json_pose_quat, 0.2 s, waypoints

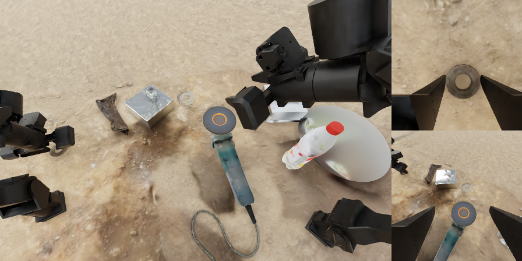R 232 -120 287, 50 58 -65, 76 -65 0, 86. L 176 446 26, 22 7 -97, 33 -94 0, 52. Camera -36 -37 559, 51 4 -86, 7 -100 0
{"right": {"position": [0.232, -0.120, 0.287], "rotation": [0.174, -0.826, -0.378, -0.381], "gripper": 0.086}, "left": {"position": [0.176, 0.446, 0.026], "rotation": [0.018, -0.979, -0.167, -0.114], "gripper": 0.052}}

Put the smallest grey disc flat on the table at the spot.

{"left": {"position": [0.176, 0.446, 0.023], "rotation": [0.018, -0.979, -0.166, -0.114], "gripper": 0.046}}
